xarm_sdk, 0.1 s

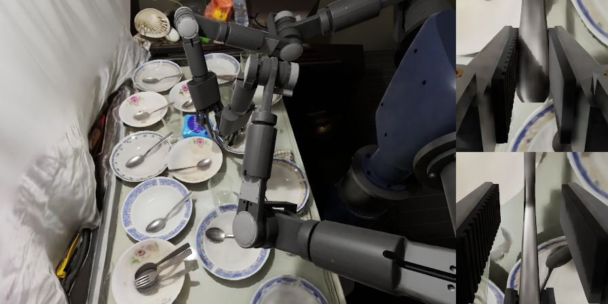R 524 -43 167, -22 17 -96, -62 -78 0, 31. L 469 1 180, 18 -14 -97, -62 -79 0, 15. Camera 344 493 850, 14 -56 -82, -97 -24 0
right.set_servo_cartesian([524.3, -42.8, 166.7, 179.8, 16.0, -38.4])
right.set_gripper_position(357)
left.set_servo_cartesian([468.9, 1.5, 180.1, -179.8, -13.4, -38.2])
left.set_gripper_position(167)

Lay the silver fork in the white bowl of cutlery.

right.set_servo_cartesian([526.7, -45.4, 178.3, 179.6, 16.2, -38.5])
right.set_gripper_position(825)
left.set_servo_cartesian([469.0, 1.7, 180.0, -179.8, -13.4, -38.2])
left.set_gripper_position(0)
